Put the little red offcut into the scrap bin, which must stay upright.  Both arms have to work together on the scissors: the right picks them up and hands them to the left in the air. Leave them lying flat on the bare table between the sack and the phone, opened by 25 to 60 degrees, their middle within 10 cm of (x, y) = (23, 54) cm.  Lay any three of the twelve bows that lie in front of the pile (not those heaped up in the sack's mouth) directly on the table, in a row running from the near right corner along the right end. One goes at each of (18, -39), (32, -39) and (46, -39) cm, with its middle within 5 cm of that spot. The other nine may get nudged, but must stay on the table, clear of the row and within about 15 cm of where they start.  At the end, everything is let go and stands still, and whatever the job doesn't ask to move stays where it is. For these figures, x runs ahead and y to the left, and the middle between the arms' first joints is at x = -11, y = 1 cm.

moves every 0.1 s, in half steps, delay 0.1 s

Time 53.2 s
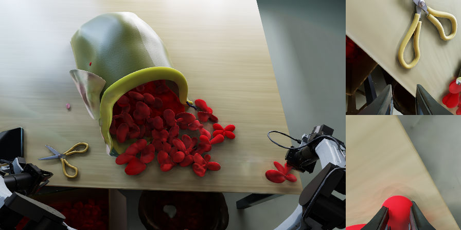C562 R626727310499600499583500444021 L388706295527590534554457572027

hold
R500500500500500500540
R500500500500500500540
R500500500500500500540
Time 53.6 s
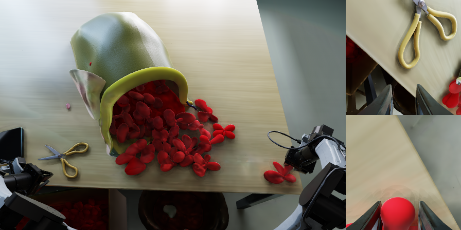C562 R626727310499600499583500444059 L388706295527590534554457572027

R500500500500500500531
R500500500500500500520
R500500500500500500506
hold
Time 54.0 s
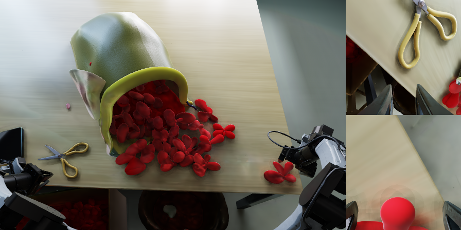C562 R626727310499600499583500444090 L388706295527590534554457572027

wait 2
R498462501500498500500
R497424502500496500500
R488408521503480498500
R485400549512466492500
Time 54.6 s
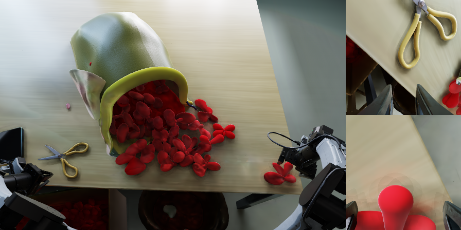C562 R625723308495600493584500445090 L388706295527590534554457572027

R473418555513454491500
R458432558514446493500
R455446555514444493500
R458450551513444494500
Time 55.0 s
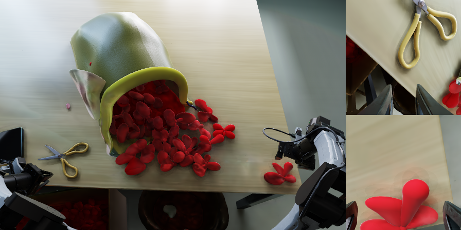C562 R619718314496600494594501466090 L388706295527590534554457572027

R458452551513444494500
R456454552513444494500
R455458551511444495500
R454462549509444496500
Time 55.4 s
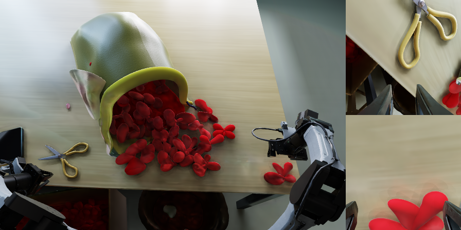C562 R612717320498600495600502493090 L388706295527590534554457572027

R454466549509442496500
R453472547508442497500
R450478547505442497500
R450482547503442498500
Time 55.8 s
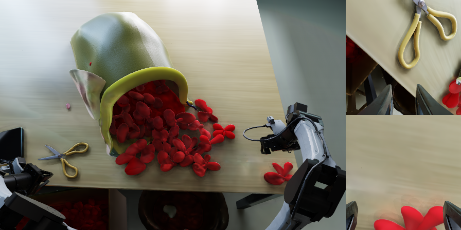C562 R605714326500600498598501521090 L388706295527590534554457572027

R450486544502442499500
R450486544503444498500
R450484544504444499500
R447484544504444499500
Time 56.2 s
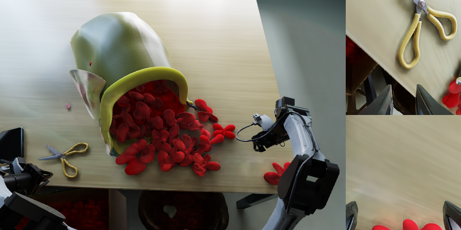C562 R597714331500600497588501547090 L388706295527590534554457572027

R447484544504442499500
R447486544504442499500
R446486542503442498500
R446486542504442499500
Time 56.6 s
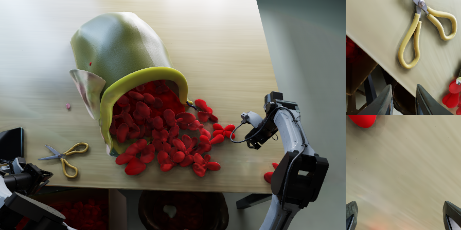C562 R590714337500600498572502569090 L388706295527590534554457572027

R445486543504442499500
R446484542504442499500
R445486543502442499500
R444486541503442501500
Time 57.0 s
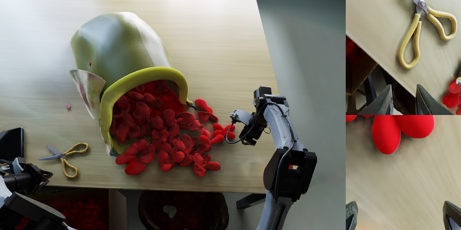C562 R582714342500600497550502586090 L388706295527590534554457572027

R460488533504458499500
R462486526504462499500
R465484524504464499500
R462486526504464499500
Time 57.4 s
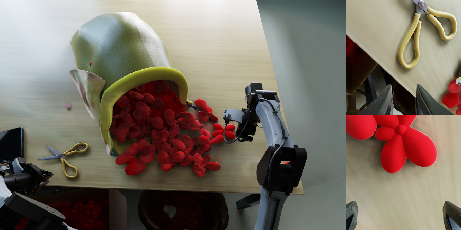C562 R577714347500600498532501595090 L388706295527590534554457572027

R468488520502472499500
R471488518502476499500
R474488518504478499500
R474486518504478499500
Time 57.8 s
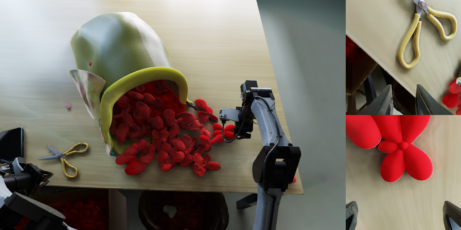C562 R574715349500600498521502598090 L388706295527590534554457572027

R471486518503478501500
R470488516502478499500
R470490516502478499500
R475490513504484499500
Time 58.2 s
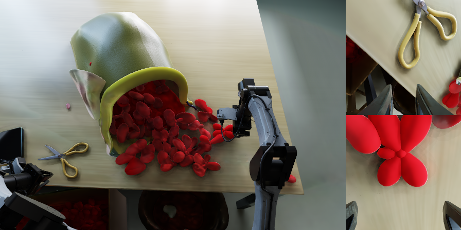C562 R572714351500600498512502599090 L388706295527590534554457572027

R482488510504488499500
R487488506504492499500
R486488505503494501500
R486488505
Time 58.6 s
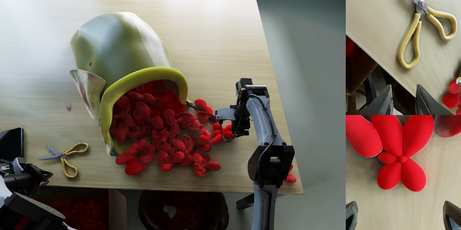C562 R571715351500600498508502600090 L388706295527590534554457572027

R486488505
R487488506
R491492504
R495492503
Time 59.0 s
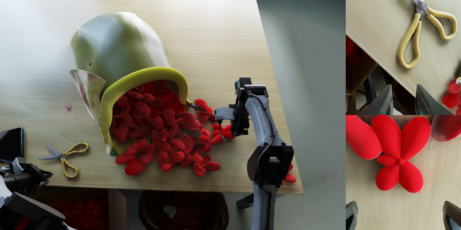C562 R569713352500600500506500600090 L388706295527590534554457572027

R500498500
hold
R501506497
R501506497
